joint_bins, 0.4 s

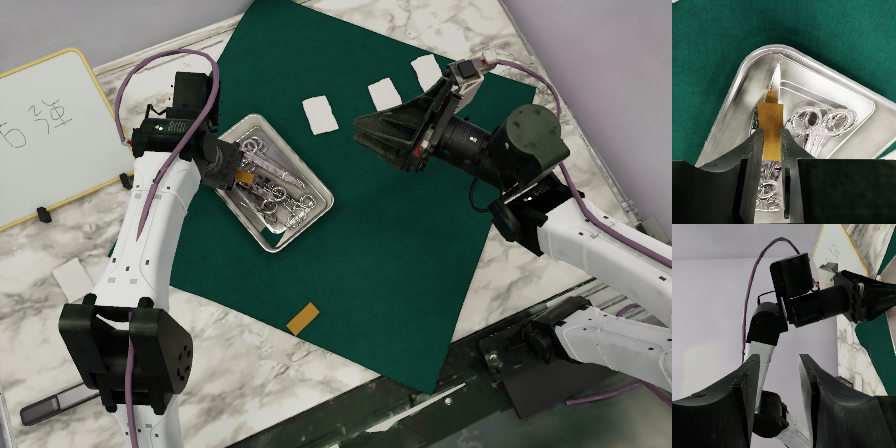R joints 8 77 33 43 -29 90, 366 -140 248, 80 60 -2, -2 -1 -100, 34. L joints -28 142 127 -61 -10 -74, 472 60 33, 29 4 -96, 72 -67 19, 16. Camera 155 -2 774, 21 -9 -97, -40 -91 0

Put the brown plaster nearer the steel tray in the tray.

128 128 128 128 128 128 100 128 128 129 127 128 128 0
